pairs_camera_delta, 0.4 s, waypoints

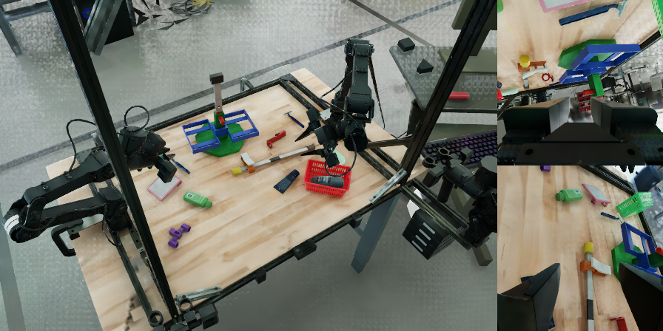R 165 -57 1182, -85 37 39, -35 -93 11, 44. L -258 -40 1225, 55 -18 82, -68 -67 31, 23. Camera 1036, 0 -67 -74

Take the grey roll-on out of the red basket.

R: position x=+30 y=+4 z=+0 rotation rx=+16.4 ry=-7.0 rz=-14.8 grip=+5 | L: position x=+1 y=+0 z=+0 rotation rx=+0.1 ry=+0.1 rz=+0.1 grip=-1
